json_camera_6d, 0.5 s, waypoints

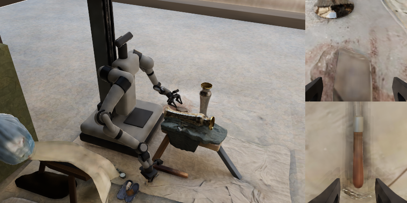R -21 486 1677, 5 80 60, 68 41 -61, 35. L 223 28 2306, 64 73 -26, -70 40 -59, 71. Base. Camera 1372, 0 -83 -56
{"right": {"position": [-0.021, 0.486, 1.677], "rotation": [0.733, -0.437, 0.521, 0.678, 0.409, -0.610], "gripper": 0.035}, "left": {"position": [0.223, 0.028, 2.306], "rotation": [0.329, -0.558, -0.762, -0.698, 0.399, -0.594], "gripper": 0.071}, "base": [0.000, 0.000, 0.000]}

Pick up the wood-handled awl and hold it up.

{"right": {"position": [-0.021, 0.495, 1.682], "rotation": [0.733, -0.437, 0.521, 0.678, 0.409, -0.610], "gripper": 0.000}, "left": {"position": [0.221, 0.009, 2.293], "rotation": [0.322, -0.553, -0.768, -0.701, 0.406, -0.587], "gripper": 0.071}, "base": [0.000, 0.000, -0.001]}
